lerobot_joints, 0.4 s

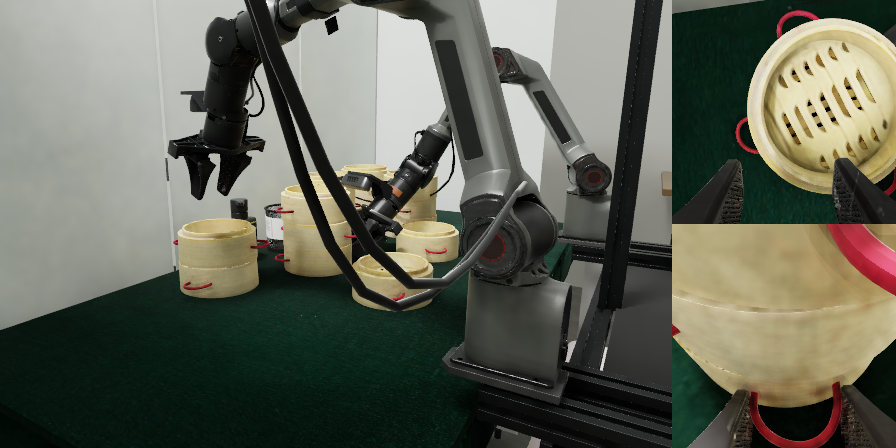R joints 18 125 -59 -76 -36 38, 389 -45 28, 31 71 -63, 91 -42 -2, 42. L joints -7 112 -93 -1 52 1, 470 242 177, 38 -4 -92, -10 -100 0, 42. Camera -106 773 289, 53 -82 -22, -84 -54 0
{"right_j1.pos": 18.0, "right_j2.pos": 125.3, "right_j3.pos": -59.0, "right_j4.pos": -76.0, "right_j5.pos": -35.9, "right_j6.pos": 37.9, "right_grip.pos": 42, "left_j1.pos": -6.6, "left_j2.pos": 112.1, "left_j3.pos": -92.6, "left_j4.pos": -1.4, "left_j5.pos": 52.1, "left_j6.pos": 0.9, "left_grip.pos": 42}

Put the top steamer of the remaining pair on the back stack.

{"right_j1.pos": 18.0, "right_j2.pos": 125.3, "right_j3.pos": -59.0, "right_j4.pos": -76.0, "right_j5.pos": -35.9, "right_j6.pos": 38.0, "right_grip.pos": 0, "left_j1.pos": -5.1, "left_j2.pos": 111.3, "left_j3.pos": -91.1, "left_j4.pos": -1.5, "left_j5.pos": 51.1, "left_j6.pos": 1.2, "left_grip.pos": 42}
